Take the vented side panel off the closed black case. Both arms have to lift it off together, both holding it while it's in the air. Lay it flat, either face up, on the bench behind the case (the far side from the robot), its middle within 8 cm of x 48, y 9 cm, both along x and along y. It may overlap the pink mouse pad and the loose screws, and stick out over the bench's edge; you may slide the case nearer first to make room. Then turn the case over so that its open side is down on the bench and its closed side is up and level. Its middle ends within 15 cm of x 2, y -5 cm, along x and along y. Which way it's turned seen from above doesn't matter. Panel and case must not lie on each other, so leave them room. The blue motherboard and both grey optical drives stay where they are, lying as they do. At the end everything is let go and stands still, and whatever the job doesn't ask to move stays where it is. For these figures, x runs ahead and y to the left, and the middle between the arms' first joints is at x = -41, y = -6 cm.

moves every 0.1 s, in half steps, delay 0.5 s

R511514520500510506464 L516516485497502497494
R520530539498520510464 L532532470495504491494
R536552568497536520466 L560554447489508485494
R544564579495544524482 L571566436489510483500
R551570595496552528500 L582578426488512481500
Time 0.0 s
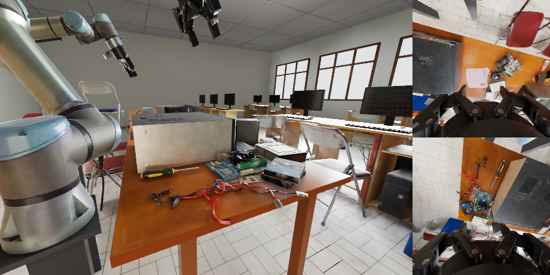C514 R502464375539587530438500579087 L390469520534589529440497580088

R552570597496552525500 L582578426487514480500
R552572599496552525500 L583578425487514480500
R553572598495552527500 L583578425487512480500
R553572598496552528500 L580578425488512481500
R552572597496552528500 L576574429486512483500
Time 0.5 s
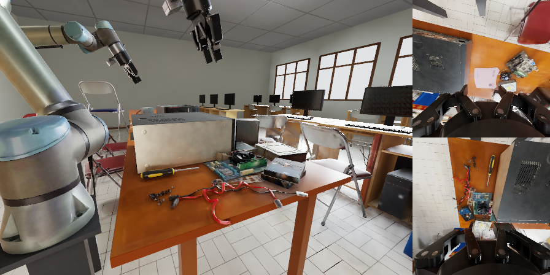C514 R508473387533592520459495591052 L400479511543588522445507583081

R552574597496552528500 L564562440489510485500
R552576597495550527500 L555552451491508487500
R552580585496542523500 L532528473495504491500
R551586572497532517500 L513514488
R545580545498518510500
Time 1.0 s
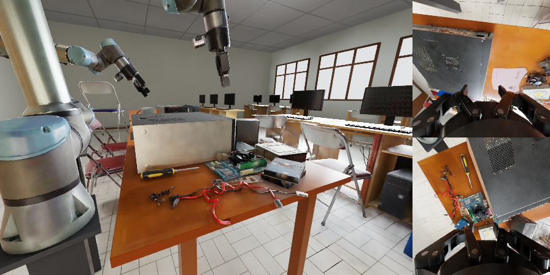C514 R520490410517598506501494600052 L419497494558581508456524586081

R537574528498508504500
R521542511
R508518503
hold
hold
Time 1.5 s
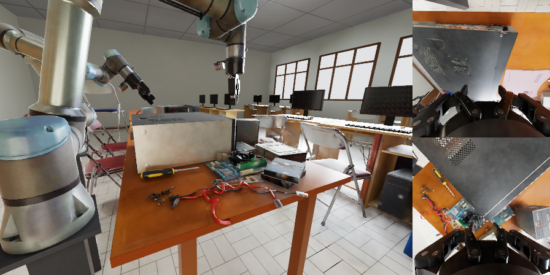C514 R532508429501600500534500594052 L427506486564577501461531587081

R500524500
R499546501
R497564500
R496564501
R487546504
R480526508
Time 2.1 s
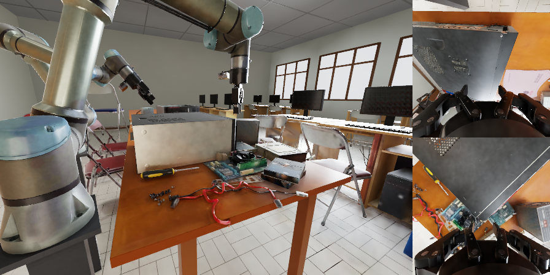C514 R536516431500600500536500593052 L428506486564577501461531587081

R477508508
R480500508
R470500509
R459500511500496500500
R446500512
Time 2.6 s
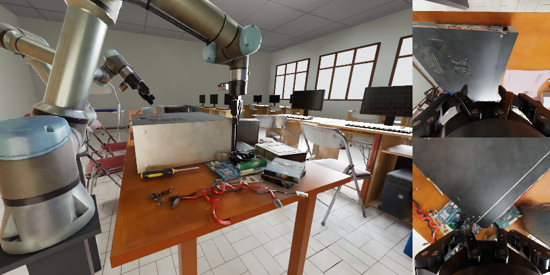C514 R534527432499600500536501593052 L428506486564577501461531587081

R443498515500494500500
R444498514501496501500
R450500514501494501500
R469500507
R484500507
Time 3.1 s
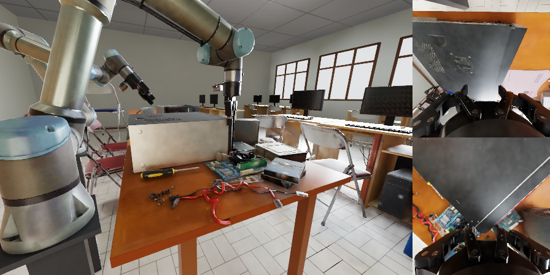C514 R528528433500600499535501594052 L428506486564577501461531587081

hold
hold
hold
hold
hold
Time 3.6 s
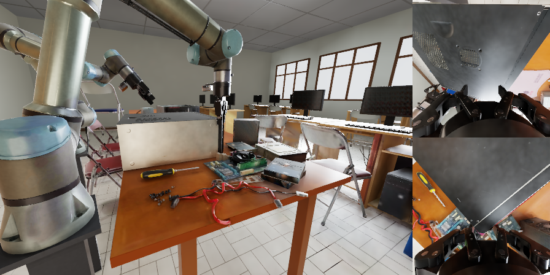C514 R518528436499600500532500595052 L428506486564577501461531587081

hold
R509482497500504500500
R520466492500508500500
R510430488506502500530
R492410486513492502530
R457424480528472504529
R436456472539460507516
R418484468545452507500
R417488470544454509500
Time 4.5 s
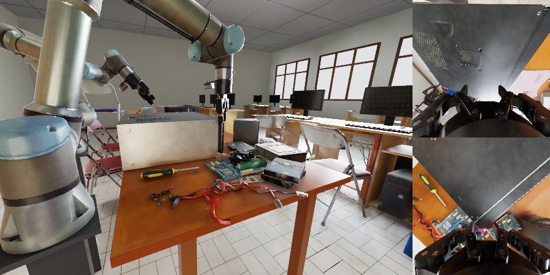C514 R520524435499600500535500594052 L428506486564577501461531587081

R417494470544454509500
R416494469544452509500
R418494468545452507500
R415494467544452509500
R416494466545454510500
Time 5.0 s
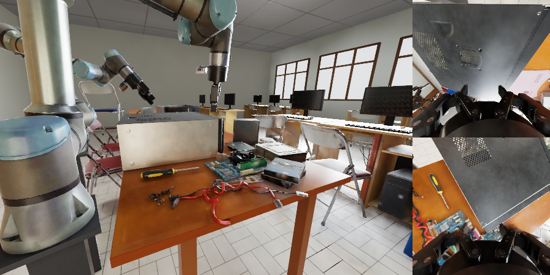C514 R508512429491597524511477597082 L428506486564577501461531587081

R415494467544452509500
R420494468544454509500
R422494469542456507500
R436494475535464505500
R445496480530470505500
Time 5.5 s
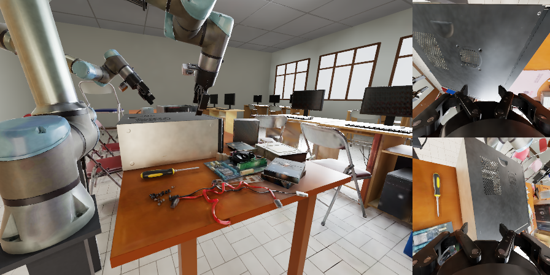C514 R488511422471582549479445581082 L428506486564577501461531587081

R471498489516482502500
R489500494507494502500
hold
hold
hold
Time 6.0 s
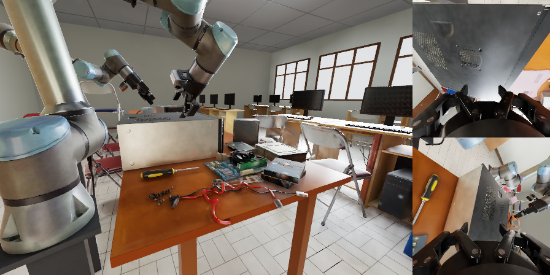C514 R471510415448562558461422548082 L428506486564577501461531587081

hold
R494522503
R490546507500502500500
R487570509500504500500
R485576511500506500500
R487568509
R490556510
R496540507
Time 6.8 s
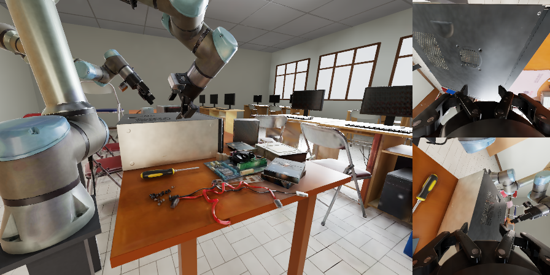C514 R468512414444559559459419542082 L428506486564577501461531587081

R497536506
R500522503
R499516501
R499506501
hold
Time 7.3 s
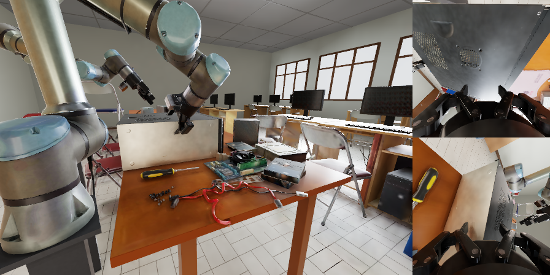C514 R465527416446559560460419544082 L428506486564577501461531587081

hold
hold
hold
hold
R500502500
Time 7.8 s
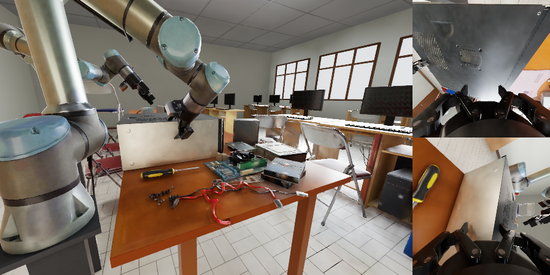C514 R465531417446559560460419544082 L428506486564577501461531587081

hold
hold
hold
hold
R500502500
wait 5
R503502494
R505502490
R505502490
R503502492
R505502490
R505502487
R505502487
R500500500
R500500500
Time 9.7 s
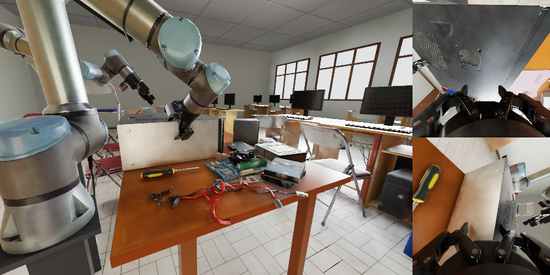C514 R466531416446558560461419543082 L428506486564577501461531587081

R496496507
R495498513
R495498515
R498498507
hold
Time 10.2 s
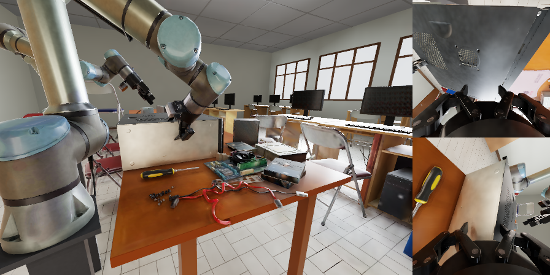C514 R466531415446558560461419543082 L428506486564577501461531587081

hold
R500500500
R500502500
hold
hold
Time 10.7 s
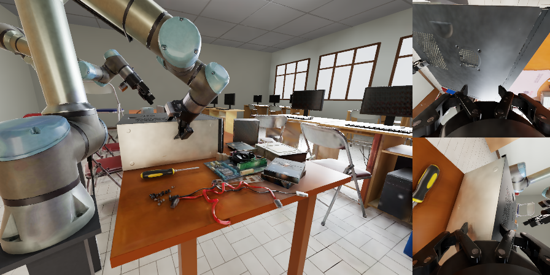C514 R465531417446559560460419544082 L428506486564577501461531587081

hold
hold
R500502500
R500504500
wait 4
R502502496
R503502492
R505502490
R503502489
R505502487
R505500487
R503500489
R505500490
R505500490
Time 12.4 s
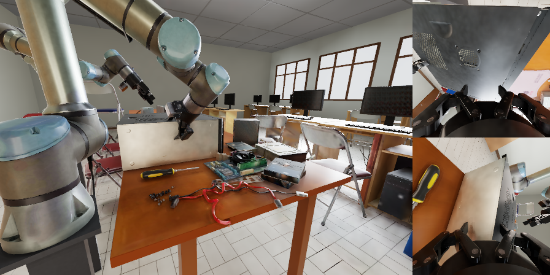C514 R465531416446558561461419543082 L428506486564577501461531587081

R503500492
R503500492
R504500493
R504500493
R504500493
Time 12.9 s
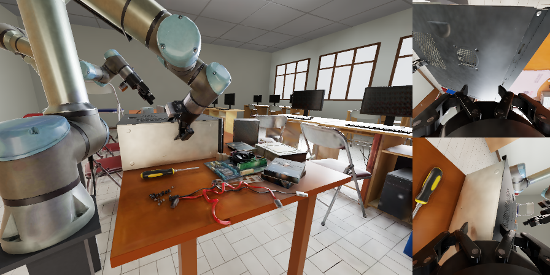C514 R466531415446559560461419543082 L428506486564577501461531587081

R504500493
R504500493
R504500493
R503500492
R503500492
